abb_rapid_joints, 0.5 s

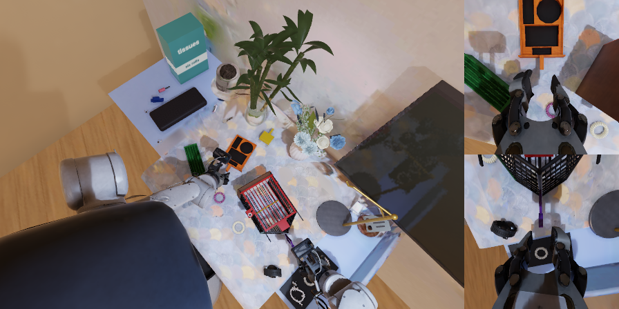R joints -11 -44 -1 -78 -39 -57 30, 448 -159 107, -5 49 -87, 99 11 1, 35. L joints 110 -97 -80 -122 103 39 -58, 315 268 66, 51 35 -79, 57 -82 0, 35. Camera 230 -11 1020, 15 33 -93, 91 -41 0
T_ROB_R: MoveAbsJ [-10.6,-44.5,-1.0,-77.7,-39.2,-56.8,29.7], vmax, fine, tool0;
T_ROB_R: g_MoveTo 35.4;
T_ROB_L: MoveAbsJ [109.5,-97.1,-79.8,-122.5,102.8,38.5,-57.7], vmax, fine, tool0;
T_ROB_L: g_MoveTo 34.6;

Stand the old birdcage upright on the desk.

T_ROB_R: MoveAbsJ [-12.8,-46.2,-1.2,-76.1,-42.2,-55.2,27.1], vmax, fine, tool0;
T_ROB_R: g_MoveTo 34.0;
T_ROB_L: g_MoveTo 33.5;
